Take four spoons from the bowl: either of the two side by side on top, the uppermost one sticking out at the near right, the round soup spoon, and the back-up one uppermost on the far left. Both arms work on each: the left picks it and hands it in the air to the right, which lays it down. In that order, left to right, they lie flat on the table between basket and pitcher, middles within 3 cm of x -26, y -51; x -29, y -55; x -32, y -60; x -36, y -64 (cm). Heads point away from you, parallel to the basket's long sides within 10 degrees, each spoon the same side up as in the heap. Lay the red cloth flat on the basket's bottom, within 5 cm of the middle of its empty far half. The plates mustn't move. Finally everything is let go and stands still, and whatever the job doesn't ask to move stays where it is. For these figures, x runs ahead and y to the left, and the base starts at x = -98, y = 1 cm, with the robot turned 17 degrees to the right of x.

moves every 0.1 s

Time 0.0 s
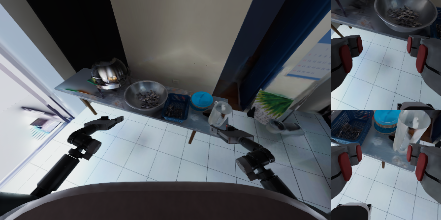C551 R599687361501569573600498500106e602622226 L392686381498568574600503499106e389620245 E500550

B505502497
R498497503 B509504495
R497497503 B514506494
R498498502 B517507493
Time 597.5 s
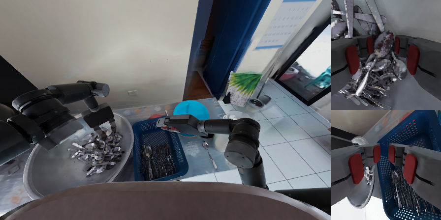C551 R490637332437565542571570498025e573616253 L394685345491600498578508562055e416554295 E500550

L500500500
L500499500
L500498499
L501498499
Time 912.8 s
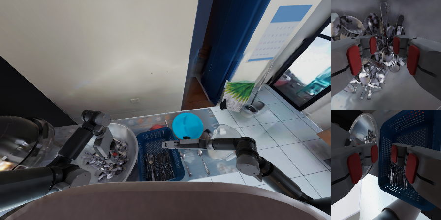C551 R498668317427564525569570518036e608620246 L407709309503598481509481402047e402610269 E500550

L500502498499500500505
L500502499
R500500500500500500505 L500502499
L499501499500499500500
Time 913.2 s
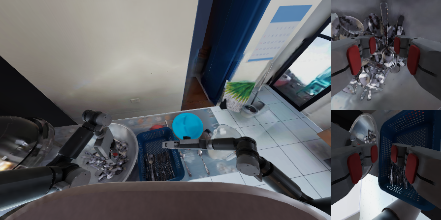C551 R498668317427564525569570519034e608620246 L407709309503598481509481402045e402609269 E500550

L499502499
L500502499499499501500
R500500500500500500505 L500502498499499501505
L500501499
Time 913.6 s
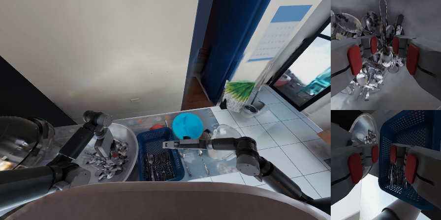C551 R498668317427564525569570519032e608620246 L407710308502598480511479403043e402609270 E500550

L500502499
R500499500500500500505 L500502499499499500505
hold
hold
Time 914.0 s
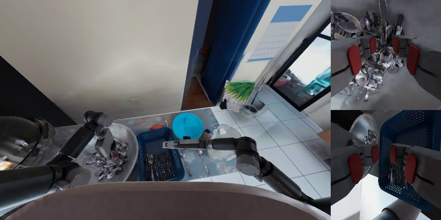C551 R498668317427564525569570519032e608620246 L407711308502598479511479403045e402609270 E500550

R500500500500500500505 L500499500500500500505
hold
hold
R500499500500500500507 L500500500500500500506
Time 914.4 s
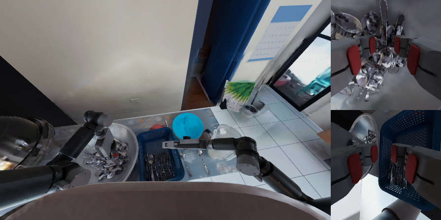C551 R498668317427564525569570519036e608620246 L407711308502598479511479403046e402609270 E500550

hold
hold
R500500500500500500505 L500499500500500500506
hold
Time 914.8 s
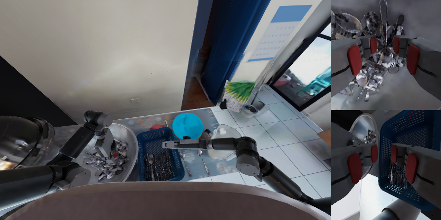C551 R498668317427564525569570519033e608620246 L407711308502598479511479403043e402609270 E500550

hold
L500500500500500500507
hold
hold
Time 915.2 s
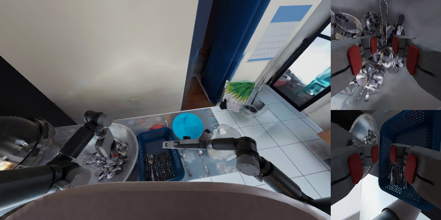C551 R498668317427564525569570519031e608620246 L407711308502598479511479403045e402609270 E500550

L500499500500500500508
R500499500500500500506
hold
L500500499500500500506
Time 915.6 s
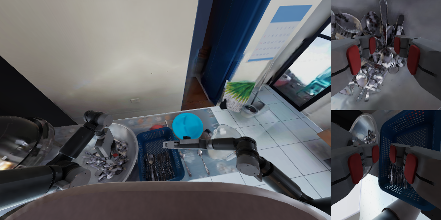C551 R498668317427564525569570519033e608620246 L407711308502598479511479403047e402609270 E500550

R500500500500500500507
hold
L500499500500500500509
R500500500500500500505
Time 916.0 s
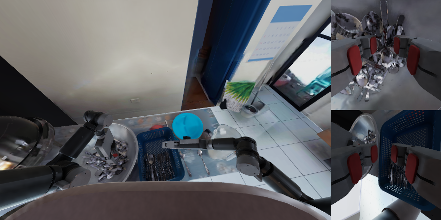C551 R498668317427564525569570519036e608620246 L407711308502598479511479403043e402609270 E500550

hold
L500500500500500500508
R500499500500500500506
hold
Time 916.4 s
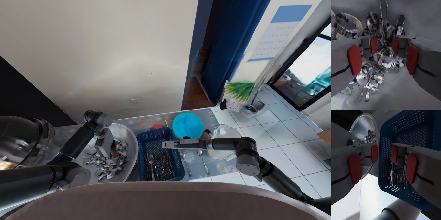C551 R498668317427564525569570519033e608620246 L407711309502598479511479403044e402609270 E500550

L499499501500500500505
hold
hold
hold
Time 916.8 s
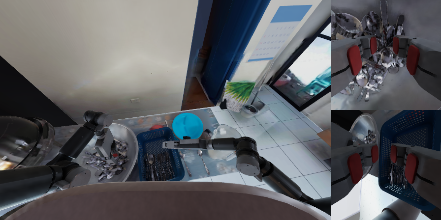C551 R498668317427564525569570519032e608620246 L407711308502598479511479403045e402609270 E500550

L500500500500500500506
hold
hold
L500499500500500500508
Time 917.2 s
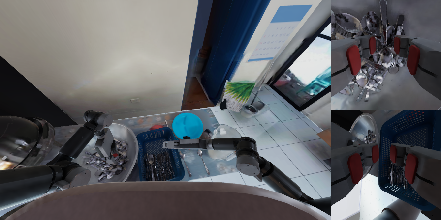C551 R498668317427564525569570519031e608620246 L407711308502598479511479403048e402609270 E500550

hold
hold
L500500500500500500508
hold
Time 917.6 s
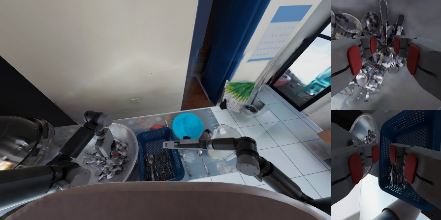C551 R498668317427564525569570519030e608620246 L407711308502598479511479403045e402609270 E500550

R500500500500500500505
L500499500500500500507
hold
hold
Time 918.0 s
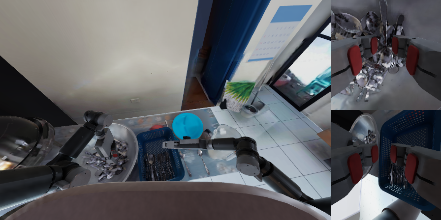C551 R498668317427564525569570519035e608620246 L407711308502598479511479403044e402609270 E500550

L500500500500500500508
hold
hold
R500499500500500500505 L500499500500500500507
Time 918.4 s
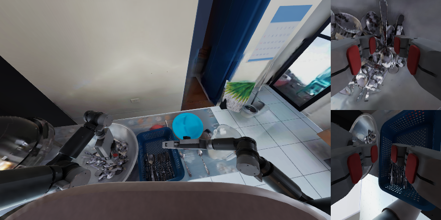C551 R498668317427564525569570519036e608620246 L407711308502598479511479403048e402609270 E500550

hold
hold
L500500500500500500505
hold
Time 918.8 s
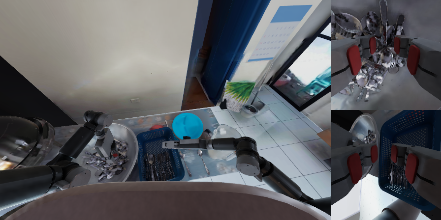C551 R498668317427564525569570519035e608620246 L407711308502598479511479403045e402609270 E500550

hold
hold
L500499500500500500505
hold
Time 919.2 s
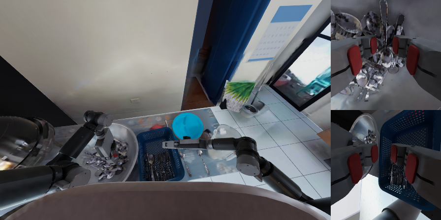C551 R498668317427564525569570519032e608620246 L407711308502598479511479403043e402609270 E500550

hold
R500500500500500500506 L500500500500500500505
hold
hold
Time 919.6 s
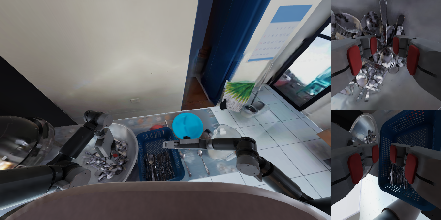C551 R498668317427564525569570519031e608620246 L407711308502598479511479403043e402609270 E500550

L500499500500500500506
hold
hold
L500500500500500500507
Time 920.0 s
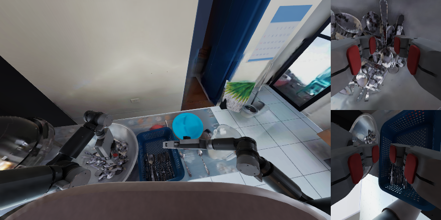C551 R498668317427564525569570519033e608620246 L407711308502598479511479403045e402609270 E500550

R500499500500500500506
hold
L500499500500500500506
R500500500500500500507 L500501498503499502475
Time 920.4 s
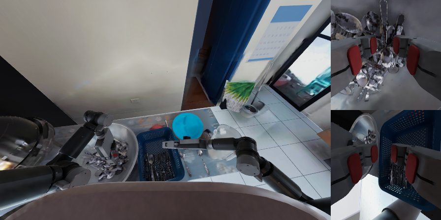C551 R498668317427564525569570519036e608620246 L407711308502598479511479403044e402609270 E500550

L500504497506498503478
L502505495505499503505
L501503496504499503500
L501503497504498502500
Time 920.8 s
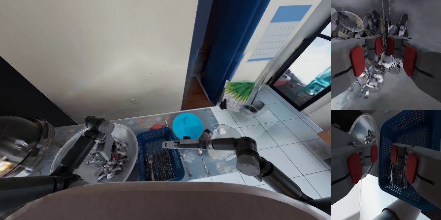C551 R498668317427564525569570519035e608620245 L407712308498599488515488402019e405614261 E500550

L501503497504498502500
L501502497503499502500
R500500500500500500506 L501502497503500502500
R499499500 L501502498503499502500
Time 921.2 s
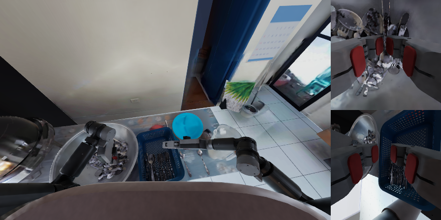C551 R498668317427564525569570519031e608620245 L407713307495600493517494402020e407617255 E500550

L501502498503499502506
R500499500500500500507 L501502498503499502500
L501502497502499502500e496504490
L501502498e494503494
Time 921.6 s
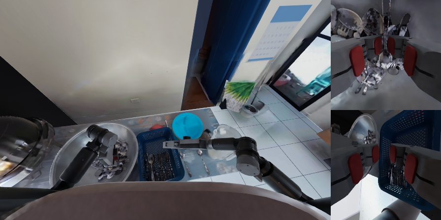C551 R499668317427564525569570519033e608620245 L407714306492600496518498402023e407618251 E500550

R500500500500500500506 L499502499502500501500
L500501499503499501500
L501502497503499502500
L501502497503499502500
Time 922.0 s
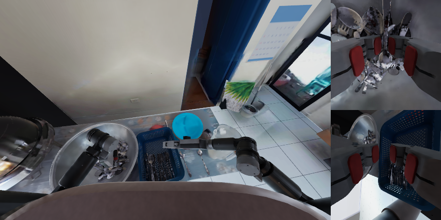C551 R499668317427564525569570519033e608620245 L407715306490599501519503402023e407620247 E500550

R500499500500500500505 L501502497503499502500
L500501498
Le495501498
R500500500500500500506 Le494500501
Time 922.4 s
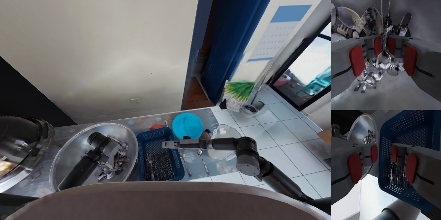C551 R499668317428564525569570518037e608620245 L407716305488599503520505402023e407621244 E500550

hold
hold
L500500500500500500505
hold
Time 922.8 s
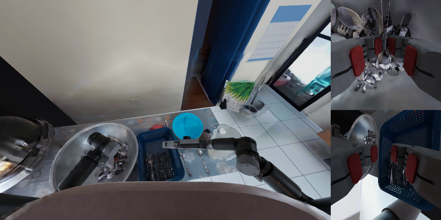C551 R499668317428564525569570518035e608620245 L407716305488599503520505402020e407621244 E500550

hold
hold
R500499500500500500505
hold
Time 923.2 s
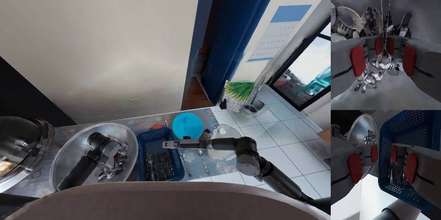C551 R499668317428564525569570518036e608620245 L407716305488599503520505402019e407621244 E500550

hold
R500500500500500500506
hold
hold
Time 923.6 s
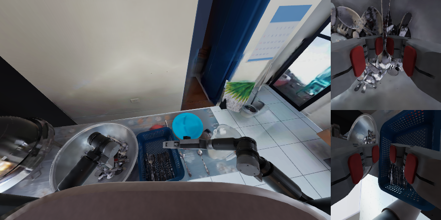C551 R499668317428564525569570518033e608620245 L407716305488599503520505402021e407621244 E500550

hold
hold
hold
hold
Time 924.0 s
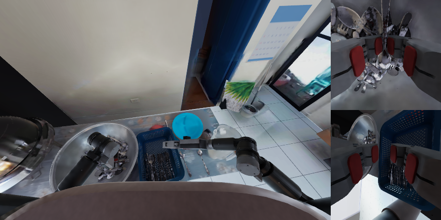C551 R499668317428564525569570518035e608620245 L407716305488599503520505402022e407621244 E500550

hold
hold
hold
R500499500500500500505 L500499500500500500505
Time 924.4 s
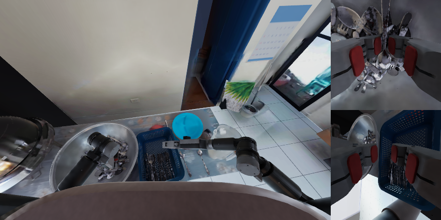C551 R499668317428564525569570518037e608620245 L407716305488599503520505402023e407621244 E500550

hold
hold
hold
hold
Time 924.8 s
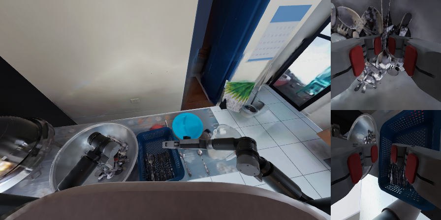C551 R499668317428564525569570518036e608620245 L407716305488599503520505402023e407621244 E500550

hold
hold
L500500500500500500505
hold
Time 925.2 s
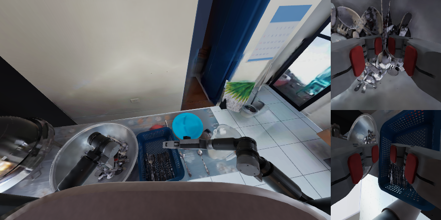C551 R499668317428564525569570518032e608620245 L407716305488599503520505402022e407621244 E500550

hold
R500500500500500500506
hold
hold
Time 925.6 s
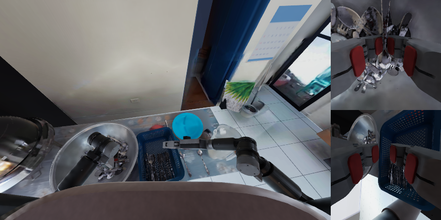C551 R499668317428564525569570518034e608620245 L407716305488599503520505402019e407621244 E500550

R500499500500500500506
L500499500500500500505
hold
R500500500500500500507
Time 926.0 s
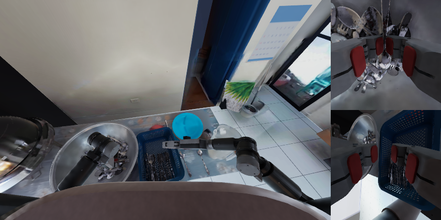C551 R499668317428564525569570518037e608620245 L407716305488599503520505402017e407621244 E500550

L501500500500500500505
hold
hold
hold
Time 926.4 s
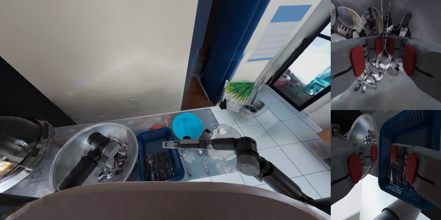C551 R499668317428564525569570518037e608620245 L407716305488599503520505402019e407621244 E500550

hold
hold
hold
L500499500500500500505
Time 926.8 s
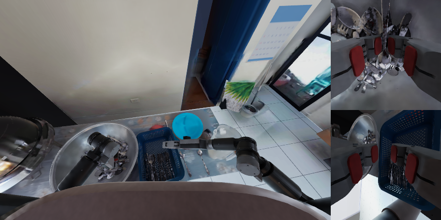C551 R499668317428564525569570518032e608620245 L407716305488599503520505402023e407621244 E500550

hold
R499499500500500500505
hold
hold
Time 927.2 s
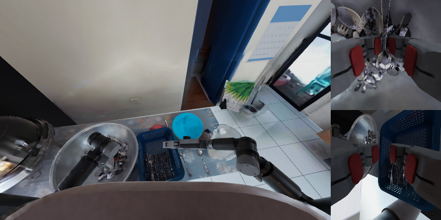C551 R499668317428564525569570518030e608620245 L407716305488599503520505402024e407621244 E500550

hold
hold
hold
hold
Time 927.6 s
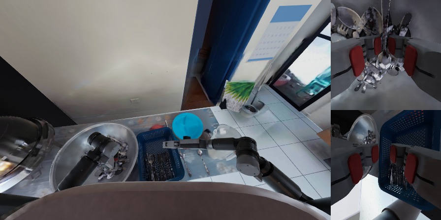C551 R499668317428564525569570518034e608620245 L407716305488599503520505402022e407621244 E500550

R500500500500500500505
hold
hold
R500500500500500500506
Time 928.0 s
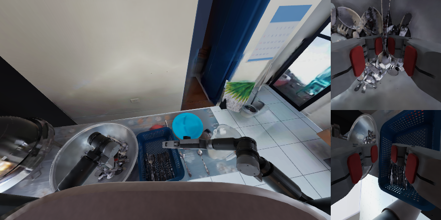C551 R499668317428564525569570518036e608620245 L407716305488599503520505402020e407621244 E500550

hold
L499501500500500500505
L499502500
L500502500
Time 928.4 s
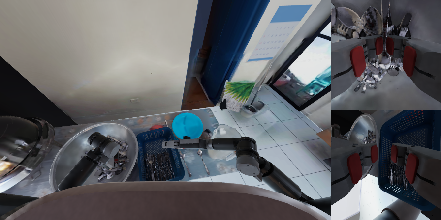C551 R499668317428564525569570518037e608620245 L407716305488599503520505402018e407621244 E500550

L500502500
L499502500
L499502500
L499502500
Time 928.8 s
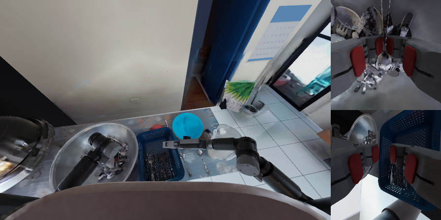C551 R498668317428564525569570518031e608620245 L407717305488599503520505402018e406621244 E500550

L500501500500500500505
L500501500
L499502500
L499502500
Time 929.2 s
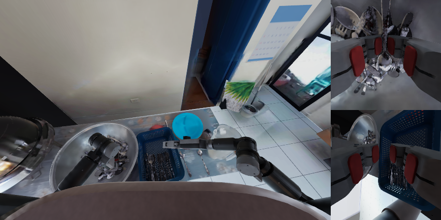C551 R498668317428564525569570518030e608620245 L407718305488599503520505402021e406621244 E500550

R500499500500500500505 L500502500
L500502500
L499502500
L499502500500500500506
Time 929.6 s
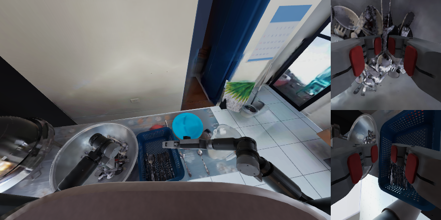C551 R498668317428564525569570518036e608620245 L407719306488599503520505402023e406621244 E500550

L500501500
L500502499
L499502499
R500500500500500500505 L500501500
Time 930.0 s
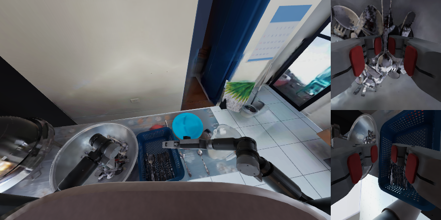C551 R498668317428564525569570518036e608620245 L407720306488599503520505402021e406621244 E500550

L500502500
L499502500
R500499500500500500507 L499502500
hold
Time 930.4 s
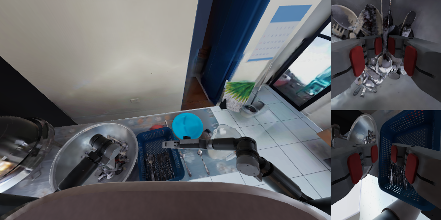C551 R499668317428564525569570518033e608620245 L407721306488599503519505402020e406621244 E500550

L500501500
L500502500
L500502500
L499501500
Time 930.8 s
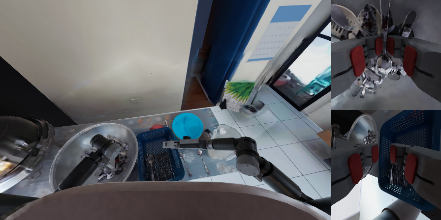C551 R499668317428564525569570518032e608620245 L407722305488599503519505402019e405621244 E500550

L499501499
L499502499
L499502500
L500501500
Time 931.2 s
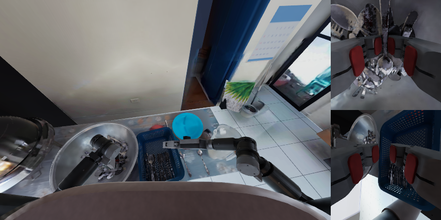C551 R499668317428564525569570518030e608620245 L407722306488599503519506402021e405621244 E500550

R500500500500500500506
hold
hold
R500499500500500500506
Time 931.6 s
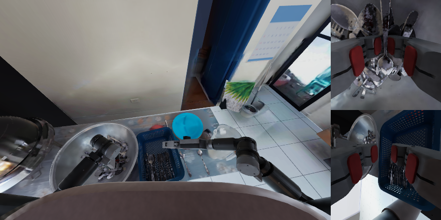C551 R499668317428564525569570518036e608620245 L407722306488599503520506402022e405621244 E500550

hold
hold
hold
hold
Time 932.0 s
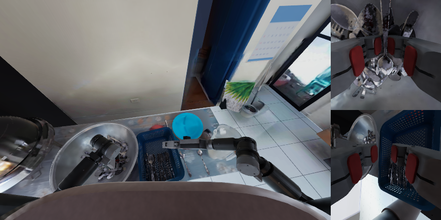C551 R499668317428564525569570518034e608620245 L407722306488599503520506402021e405621244 E500550

hold
hold
hold
hold
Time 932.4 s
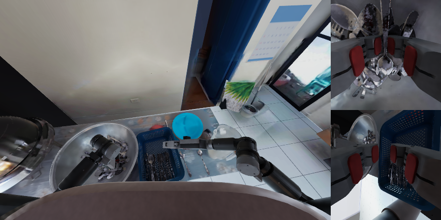C551 R499668317428564525569570518033e608620245 L407722306488599503520506402021e405621244 E500550

hold
hold
hold
hold
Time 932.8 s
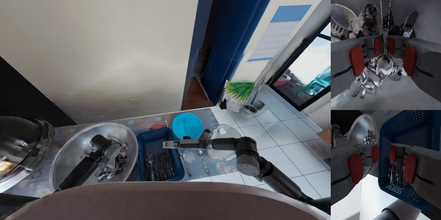C551 R499668317428564525569570518033e608620245 L407722306488599503520506402021e405621244 E500550

R500500500500500500505
hold
hold
R500500500500500500505
